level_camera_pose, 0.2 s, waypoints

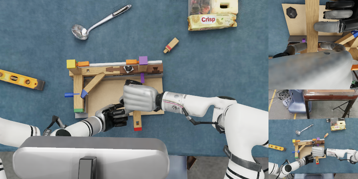R 3 949 132, -9 95 28, -99 -7 -10, 34, tips 3 97 119, -9 127 148, -17 78 93, -35 75 87, -51 83 81. L -2 975 89, 92 -6 40, -6 96 29, 25, tips -2 90 119, 19 114 149, 18 81 75, 34 84 74, 51 87 68. Camera 1136, 0 99 15, 100 0 0
R501737283491595528401493490034t500500500i500500500m500500500r500500500l500500500 L500744272592494540494596529025t500500500i500500500m500500500r500500500l500500500

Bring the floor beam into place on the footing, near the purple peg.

R502732282491595529401494491040 L500744272592494539494595529000t500500501
